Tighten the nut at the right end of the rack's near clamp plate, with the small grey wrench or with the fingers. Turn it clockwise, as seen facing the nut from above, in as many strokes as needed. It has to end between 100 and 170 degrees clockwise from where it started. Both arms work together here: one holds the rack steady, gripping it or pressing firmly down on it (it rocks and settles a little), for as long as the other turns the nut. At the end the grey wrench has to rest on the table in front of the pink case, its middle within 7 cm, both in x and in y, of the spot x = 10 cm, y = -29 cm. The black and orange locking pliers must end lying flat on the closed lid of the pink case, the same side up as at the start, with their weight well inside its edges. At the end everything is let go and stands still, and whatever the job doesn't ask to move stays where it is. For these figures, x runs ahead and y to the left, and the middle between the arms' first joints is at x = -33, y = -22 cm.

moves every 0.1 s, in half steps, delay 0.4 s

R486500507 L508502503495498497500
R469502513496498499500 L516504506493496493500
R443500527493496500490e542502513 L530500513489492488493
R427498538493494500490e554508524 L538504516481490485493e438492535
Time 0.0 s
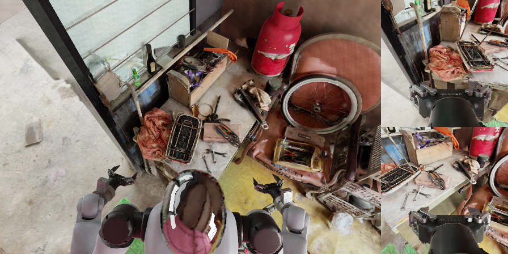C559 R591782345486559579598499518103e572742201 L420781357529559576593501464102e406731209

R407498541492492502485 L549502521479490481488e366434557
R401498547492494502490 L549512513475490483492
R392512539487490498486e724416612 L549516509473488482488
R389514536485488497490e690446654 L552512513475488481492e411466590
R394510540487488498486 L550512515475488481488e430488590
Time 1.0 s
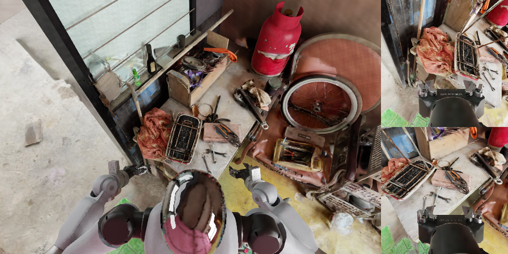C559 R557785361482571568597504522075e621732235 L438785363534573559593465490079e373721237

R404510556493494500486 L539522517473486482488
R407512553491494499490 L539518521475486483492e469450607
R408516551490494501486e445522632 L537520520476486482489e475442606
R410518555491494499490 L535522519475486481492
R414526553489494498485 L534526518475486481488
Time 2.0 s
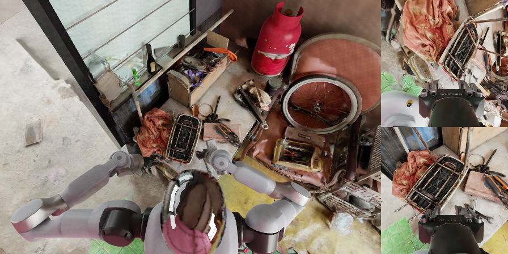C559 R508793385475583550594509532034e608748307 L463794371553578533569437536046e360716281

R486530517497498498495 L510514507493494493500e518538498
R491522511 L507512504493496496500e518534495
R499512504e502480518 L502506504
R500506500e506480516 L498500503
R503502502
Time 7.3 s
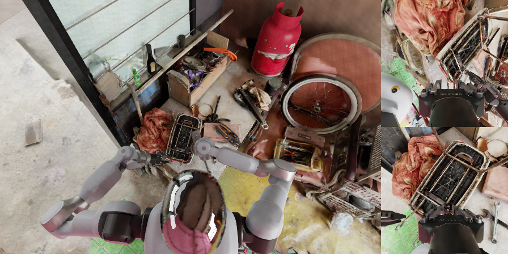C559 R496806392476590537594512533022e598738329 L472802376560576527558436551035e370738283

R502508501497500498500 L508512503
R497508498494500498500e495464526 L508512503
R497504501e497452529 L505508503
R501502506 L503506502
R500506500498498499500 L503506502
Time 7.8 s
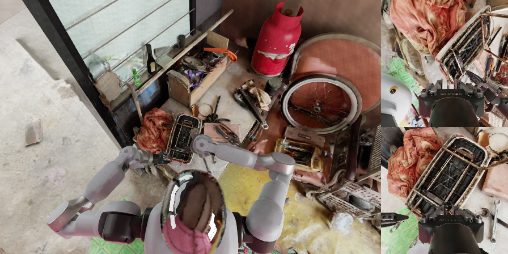C559 R497809392478592532594511533022e597732334 L474805377560575527558436551032e373742284

R498504496e496478514 L503504502500502500468
R498500499e497478512 L503502502500502500468
L501502503500500500479
L502502501500500500494
L502502501500500500494
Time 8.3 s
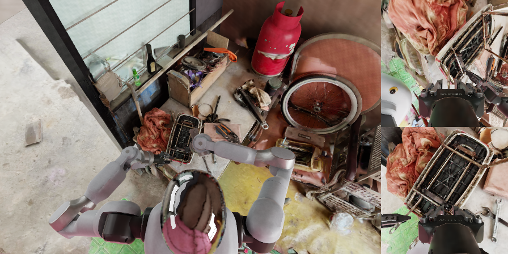C559 R496811392478593529594512532022e597726338 L475807377560576527558436551022e374744284

L502502501500500500494
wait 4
R500506500
R500512500499500497500
R502512501e493478514
R500510500e493470517
R504508505
R503508502
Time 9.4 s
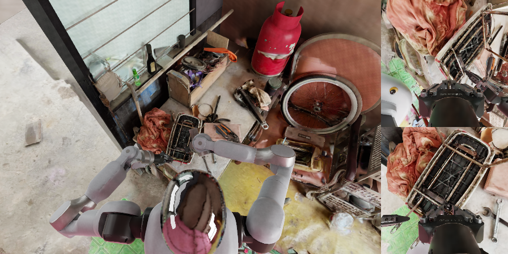C559 R496811392479593529594511533022e596724339 L475807377560576526558436550008e374744285

R502506501
R502504501500500500479e496482509
R502504501500500500479e497480508
R503502499501500498487
R498502499500500500491
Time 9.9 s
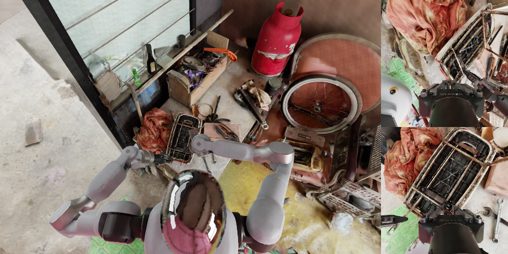C559 R496813392480594529594510533022e595721341 L475807377560576526558436550008e374744285

R499502497500500500491
R499502497500500500491
R498502499499508502491
R500502500497516501491
R501500498497528501491
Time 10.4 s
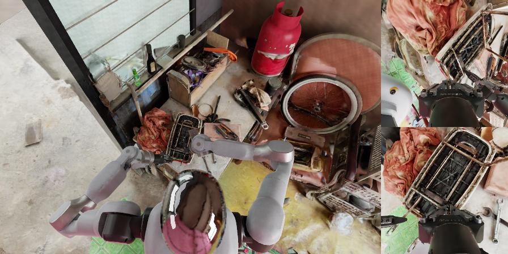C559 R496814393480593529594510533010e595719342 L475807377560576526558436550008e374744285

R501500498496534499491
R501502498496536499491
R500502500496536499491
R500502500496536499491
R500502500496536499491
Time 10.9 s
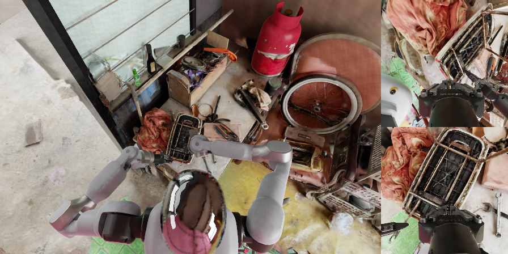C559 R496814393485594531598511515010e592721343 L475807377560576526558436550008e374744285

R501502498497536501491
R501502498497536501491
R501500498494536501491
R501500498494536501491e473492515
R501500498496538499491e471484519
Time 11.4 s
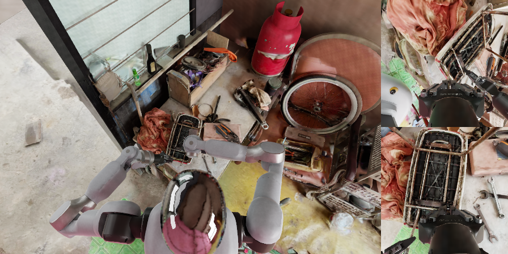C559 R496814393494595531598511486010e587725344 L475807377560576526558436550008e374744285

R503500499497536498491
R503500499496536499491
R503500499494536501491
R503500499496530499491e476482515
R503500499496524499491e479476517
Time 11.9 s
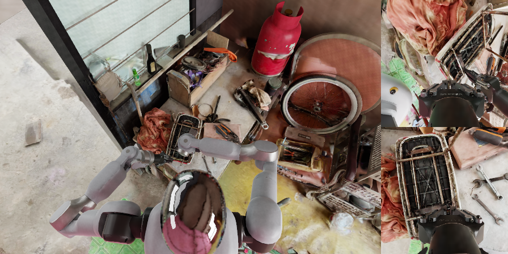C559 R496814393503596529588511454010e581726346 L475807377560576526558436550008e374744285

R503498499497512498491
hold
hold
hold
hold
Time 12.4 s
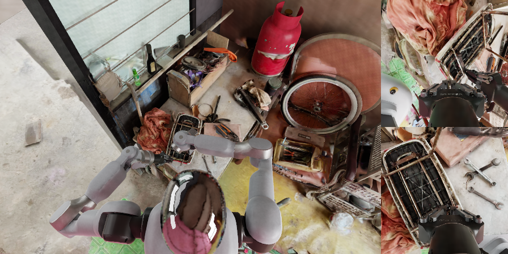C559 R497814393509597524573509433010e575725348 L475807377560576526558436550008e374744285

R501500498500500500514
R503500499500500500510
R503500499500500500508
hold
hold
hold
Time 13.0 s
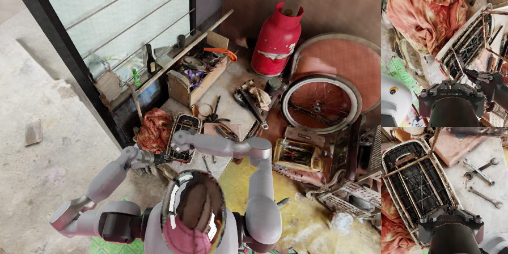C559 R496813393510597523573509432018e575724348 L475807377560576526558436550008e374744285

hold
R500498500503490499500
R500496500503478499500
R500496500503468499500
R498496503504462501500
R498498503504460501500
R499498502504462501500
R499496502506462499500
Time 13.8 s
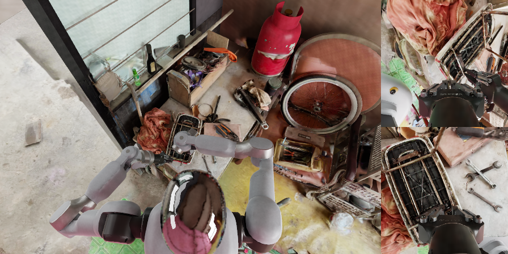C559 R497813392508597525580509440019e577723348 L475807377560576526558436550008e374744285

R499496502506462499500
R497498501504462501500
R499498502504462501500
R500498500504460501500
R500498500504460501500
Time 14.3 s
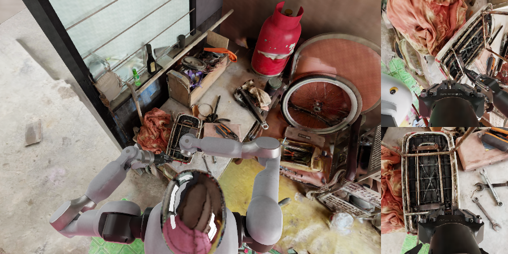C559 R497813392499596529595510471019e583720347 L475807377560576526558436550008e374744285

R502498501504462501500
R500500500504462501500
R500502500504468501500
R500502500503476499500e513498494
R500502500501484498500e507500497
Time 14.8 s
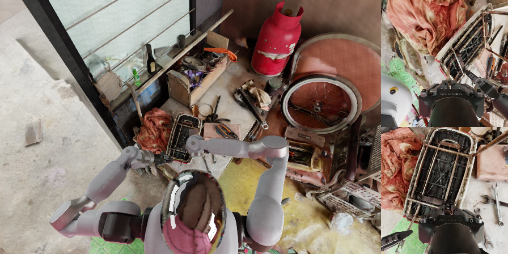C559 R496813392487594530599511507019e590715346 L475807377560576526558436550008e374744285

R500502500500490500500
hold
hold
R502502501500500500481
R502502501500500500481
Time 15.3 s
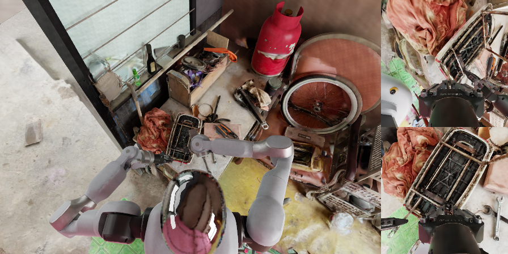C559 R496813392481594529595510529019e593713345 L475807377560576526558436550008e374744285

R500502500500500500489
R498502499500500500491
R498502499500500500491
R498502499500500500491
R498500499500508500491
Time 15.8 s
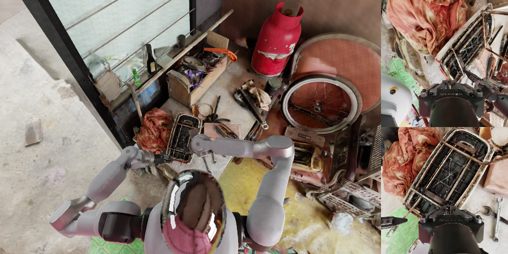C559 R496814392480594529595510531010e593713345 L475807377560576526558436550008e374744285

R498500499497518501491e489504505
R498500499497530501491
R500500500497536501491
R500500500496538499491
R500500500496540499491
R500500500496540499491e477534499
R500502500496540499491e477532499
